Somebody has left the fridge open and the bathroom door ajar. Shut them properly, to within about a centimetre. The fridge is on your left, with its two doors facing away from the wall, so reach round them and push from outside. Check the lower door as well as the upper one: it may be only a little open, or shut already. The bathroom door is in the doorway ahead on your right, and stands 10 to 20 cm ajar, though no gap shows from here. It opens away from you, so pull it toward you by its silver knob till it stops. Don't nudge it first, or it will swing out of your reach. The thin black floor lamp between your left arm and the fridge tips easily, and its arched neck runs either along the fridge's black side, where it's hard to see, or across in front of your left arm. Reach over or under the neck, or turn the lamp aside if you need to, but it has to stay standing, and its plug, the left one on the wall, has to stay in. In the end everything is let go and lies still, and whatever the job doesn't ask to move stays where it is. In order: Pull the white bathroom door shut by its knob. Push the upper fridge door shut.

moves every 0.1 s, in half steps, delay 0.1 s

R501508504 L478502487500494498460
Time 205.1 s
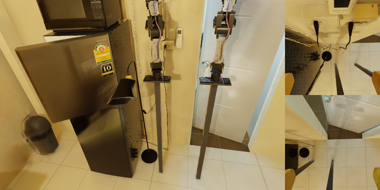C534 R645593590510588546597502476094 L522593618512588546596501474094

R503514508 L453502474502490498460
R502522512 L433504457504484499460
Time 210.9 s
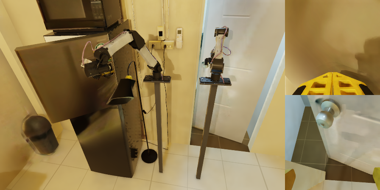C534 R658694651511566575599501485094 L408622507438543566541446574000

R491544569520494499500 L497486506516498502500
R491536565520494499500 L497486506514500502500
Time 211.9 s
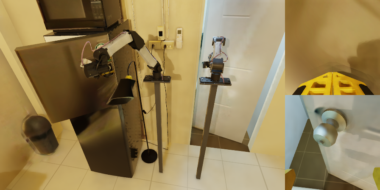C534 R659707667510554583599500488094 L407620508437537569541441569000

R489510525510496501500
R489510525510496501500
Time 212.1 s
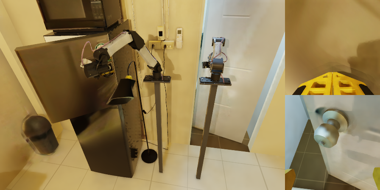C534 R659707668510553584599500488094 L407620508437537569541441569000

R487510521508496501500
R486508514506496503500
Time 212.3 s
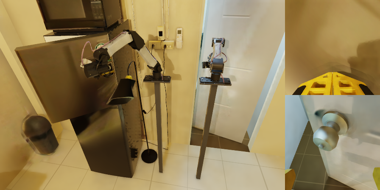C534 R659708669510552585599500488094 L407620508437537569541441569000

R487504510506496503500
R487502508506496503500
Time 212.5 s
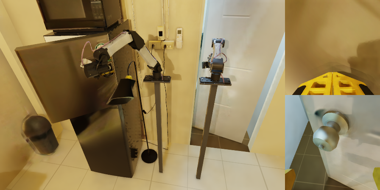C534 R659708670510552585599500489094 L407620508437537569541441569000

R487504508504496503500
R487504508
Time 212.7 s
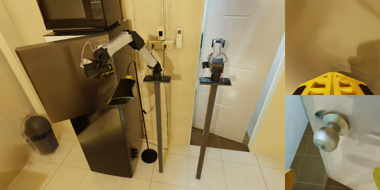C534 R659708670509551585599500489094 L407620508437537569541441569000

R487506506
R492504503
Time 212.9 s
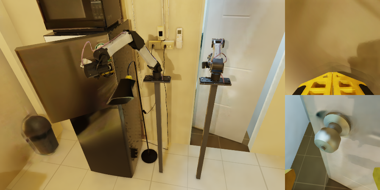C534 R658708670509551586599501490094 L407620508437537569541441569000

R496500501
hold
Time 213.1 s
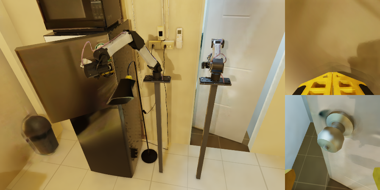C534 R657709671508550586600501491094 L407620508437537569541441569000

hold
hold
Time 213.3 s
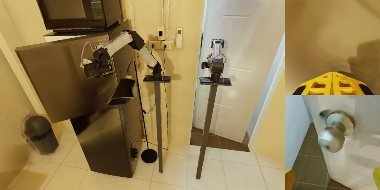C534 R657709671507550586600502491094 L407620508437537569541441569000

hold
R503510521 L496502501500500498500
R504520543 L491502505503500496500
R502534563500502500492 L487502508504502497500
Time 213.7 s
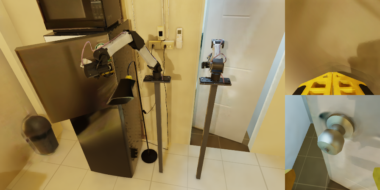C534 R658708673508548587600501491094 L407620508437537569541441569000

R498552564494502501492 L484504512507502495500
R493552535488502502500 L491504511507500495500
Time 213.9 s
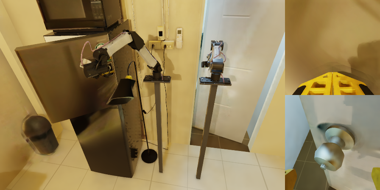C534 R658709680507545589600501491089 L406620507437537568541441569000

R497556526485502504495 L489504519509502493500
R503556527484504502495 L487502522511502493500
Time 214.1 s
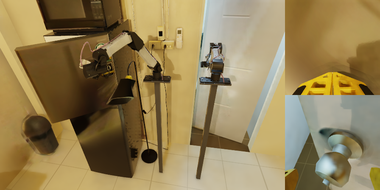C534 R657711685506544589600501492086 L406620507437537569540439569000

R506550531488504502493 L483502524513502494500
R501546522488504502495 L483500524513502492500
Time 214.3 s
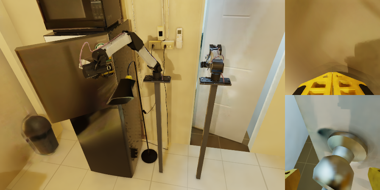C534 R658713689506544589600501492081 L405621508438537569539438568000

R498540502486504502460 L481498522515502494500
R497534492486504502460 L481496522515502494500
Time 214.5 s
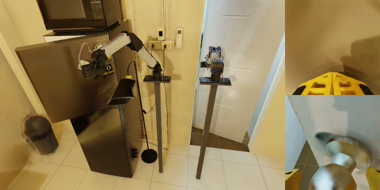C534 R659715691507545589600501491069 L404621509439537570538436567000

R493528489488502502460 L482496526517502492500
R485528488488494502460 L482496528519502492500
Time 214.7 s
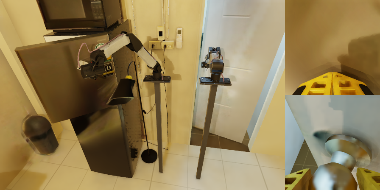C534 R659715692510545589599501488055 L402621509440536571537434566000

R490528487488496502460 L482496530521502491500
R492526485488496502460 L480496530521502491500
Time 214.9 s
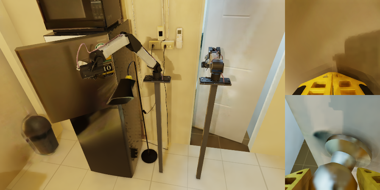C534 R659715692510545589599501488055 L401622510440536572536432564000

R489528476488496502490 L480496532522502489500
R484528468488496502490 L479494536524502489500
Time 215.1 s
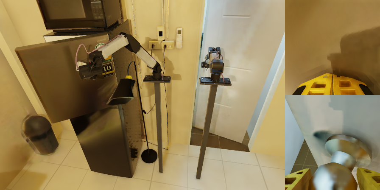C534 R659715692510545589599501488055 L400622511441535573534429561000

R478528453488496502490 L480494544526504487500
R475528442486496502490 L477494553526506487500
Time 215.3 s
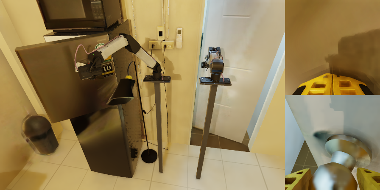C534 R658715691509544589599501489055 L399622511441534573531426559000

R471526430486498502490 L476494561528508488500
R468526423486500502490 L475494567528510486500
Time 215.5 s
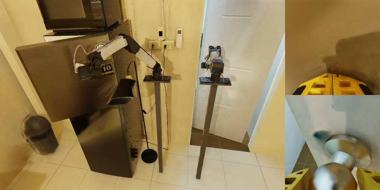C534 R657715687507544590600501492055 L398623512441533574528423557000

R465526413486504502490 L477494572530510486500
R466524407486508502490 L478494574530510484500
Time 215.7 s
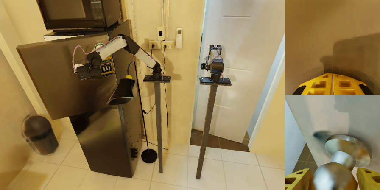C534 R654715682505544590600501494055 L396623514443532576526420553000

R467524401486510502490 L484494573528510484500
R469524401486510502490 L489494571528510484500
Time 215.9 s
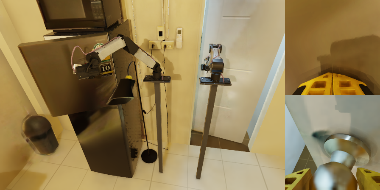C534 R652715675504544590600501495054 L395623517444530577524417550000

R473522402488510502490 L491494567528510484500
R474522404488510502490 L493494566527510481500
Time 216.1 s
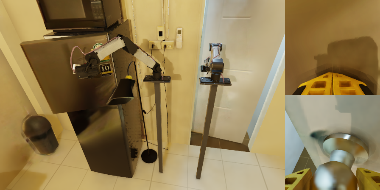C534 R650716668504544589600501495053 L394623520446529579522414547000

R476522408488510502490 L496494562524510483500
R479520415488510502490 L498492560522508483500
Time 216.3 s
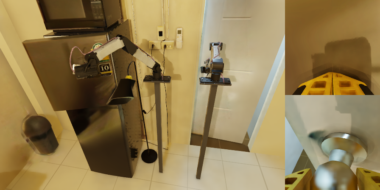C534 R649716662504544590600500495053 L393623522448527581521412543000

R484520439485510504490 L501492553520508484500
R485518446485510504490 L501492551520508486500
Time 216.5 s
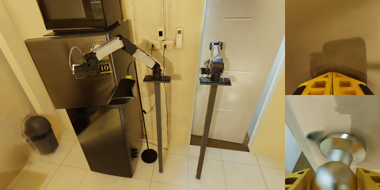C534 R647716656504544590600500495053 L392623524449527582519411541000

R487518448485510504490 L503492551518508486500
R486518452485510506490 L502492545518506488500
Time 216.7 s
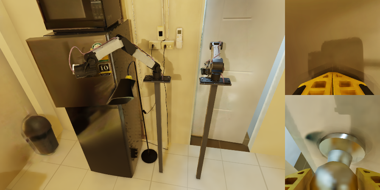C534 R647716654505544590600499495052 L392623525450527582517410540000

R488516454487510506490 L504492547516506488500
R487518458487510506490 L504492549516508488500
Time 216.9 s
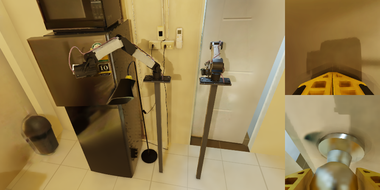C534 R647716651505544590600499495052 L392623526451526583515409538000

R489518462487510506490 L504492545515508490500
R489518462487508506490 L504492547515508490500
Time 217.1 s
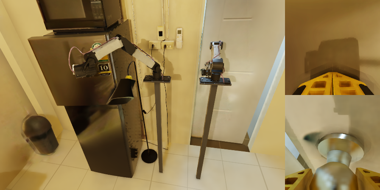C534 R646716649506544590600499494052 L392623527451526583514408537000

R489516464487508506490 L504492549516508488500
R489516464485508506490 L504492549516506488500
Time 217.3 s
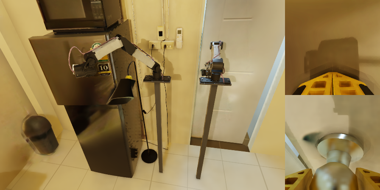C534 R646716648506544590600499494052 L392623528451526583514408537000

R489516464485508508490 L504492549516508488500
R489516464487508508490 L503492551514508488500
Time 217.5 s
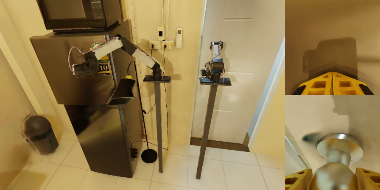C534 R646716647506544590600499494052 L392623529452526584512407535000

R488516466487508508490 L504492549511508489500
R490514468487508506490 L504492545511506489500
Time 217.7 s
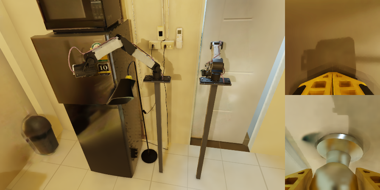C534 R646716646506544590600498494052 L392623530453525584511407534000

R490514468487508506490 L505492541511506491500
R490514468487508508490 L505492537511506493500
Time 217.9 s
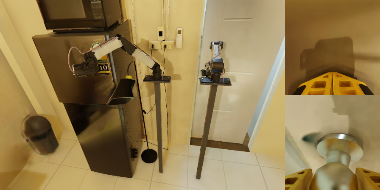C534 R646716646506544590600498494052 L391623531453525585509406533000

R490514468487508508490 L506490533509506495500
R490514468487508508490 L506490529508506497500
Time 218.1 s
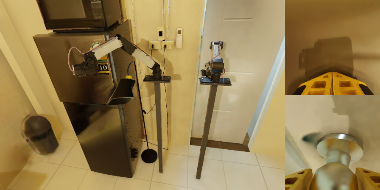C534 R646716646506544590600498494052 L391624532454525585508406533000

R490514468487508506490 L507490527508506497500
R490514468487508506490 L505490525506504497500
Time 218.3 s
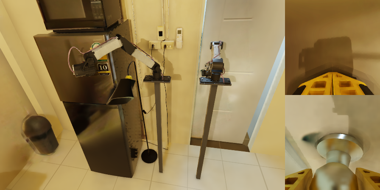C534 R646716646506544590600498494052 L391624532454525585509406532000

R490514468487508508490 L505490521506504497500
R490514468487508508490 L506490515506502497500
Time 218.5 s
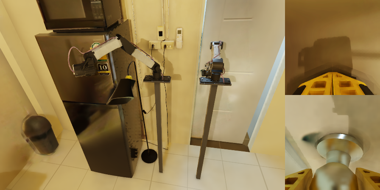C534 R646716646506544590600498494052 L391624533455525586509406532000

R490514468487508508490 L507490511
R490514468487508506490 L505490511
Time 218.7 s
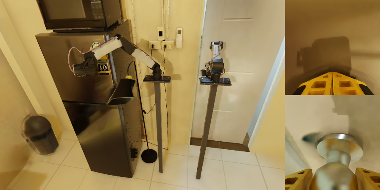C534 R646716646506544590600498494052 L391624534455524586508405531000

R490514468487508508490 L505492511
R490514468487508508490 L505492511
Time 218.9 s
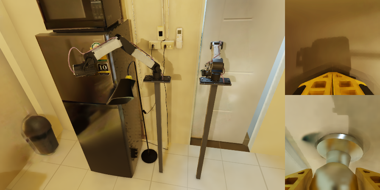C534 R646716646506544590600498494052 L391624534455524586508405530000

R490514468487508506490 L505492511
R490514468487508506490 L505490511
R490514468487508508490 L507490511
R490514468487508508490 L505492511
R490514468487508506490 L505492511
R490514468487508508490 L505492511
R490514468487508506534 L502486498502500500500
R490514468487508506534 L498482488500496500500
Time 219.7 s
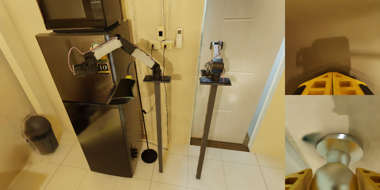C534 R646716646506544590600498494052 L391624534455524586508405530000

R490512470489506507537 L492472467500492502500
R503496494496506501511 L485462446499486506500
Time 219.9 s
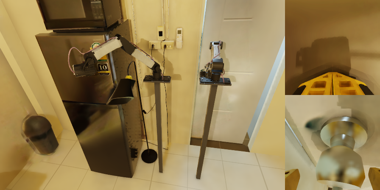C534 R644719642506549587600501493086 L391623534455524586507405530000

R504478484500504500505 L480450421497480510532
R500464468 L475452398492476513532
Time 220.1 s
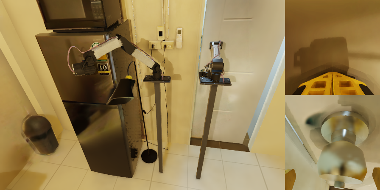C534 R644719641507550586600502491093 L391621533455522586506404528005

R499464476 L478464404490478513521
R503444476506500497500 L479464400488476515532
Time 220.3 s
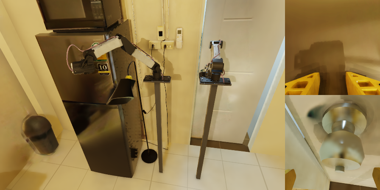C534 R643719637507553585600503491093 L390616530451521585507404527031

R505428474509500495500 L480476407491478511532
R505420464509500495500 L480474409489478511516
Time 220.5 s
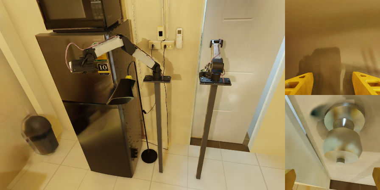C534 R642716634506554584600503491093 L389614526448520583506404527055

R506436485511498495500 L482476421486482512500
R509442493513500496500 L484484423486482512532
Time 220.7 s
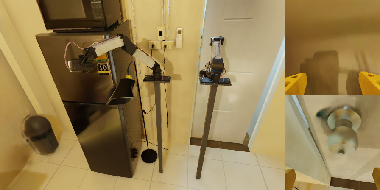C534 R641711630507554584599503490093 L388611523445519582507404527063

R509448491511498495500 L485490429489484509532
R506448487508498497500 L485488429487484510517
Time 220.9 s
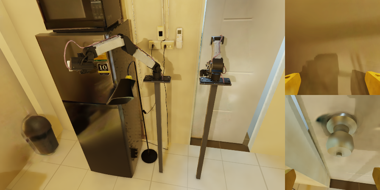C534 R642708629507553585599503490093 L388609521444519581507404527086

R507448493509498495500 L485486429486484512500
R504454499509496495500 L487494430489484509500
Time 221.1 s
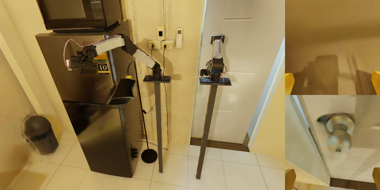C534 R642706627508553585599503489093 L388607520443519580507404528094

R502462498506496497500 L488498434489484509500
R502466498506496497500 L488496436487486508500
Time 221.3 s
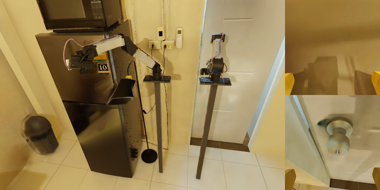C534 R642703626508552585599503489093 L387607518442519579507404528094

R504468497506496497500 L488496436487486510500
R504468497506496497500 L488496436487486510500
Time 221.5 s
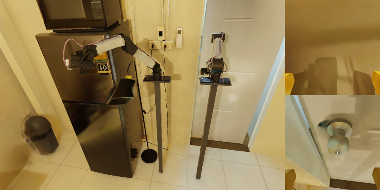C534 R642702625508552585599503489093 L387606518441518579507404528094

R504470497506496497500 L490502436487486508500
R502474502506496497500 L490504438487486508500
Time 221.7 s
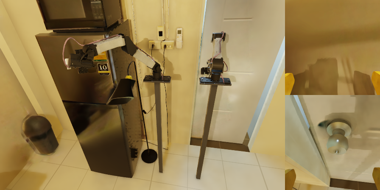C534 R642701624508552585599503489093 L387605517441518578508404528094

R501478504506496497500 L490506440487486508500
R503480506506496497500 L489510442487488506500
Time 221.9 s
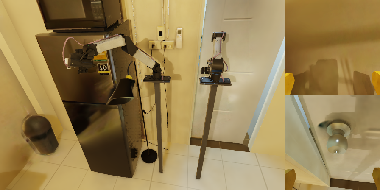C534 R642700624508552585599503489093 L387604516440518578508404528094

R503482506506496497500 L491510444487488508500
R503482508506496497500 L491512444487488508500
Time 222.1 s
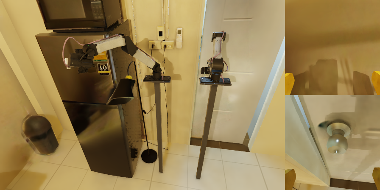C534 R642700624508552585599503489093 L387604516440518578508404528094

R503482506506496497500 L491516444487488506500
R503484506504496497500 L492516451489488505500
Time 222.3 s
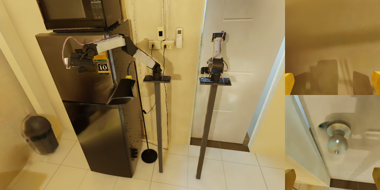C534 R642699624508551585599503489093 L387603514439518577509405529094

R501490504503496496500 L492516467490492503500
R500496502 L492512487492496503500
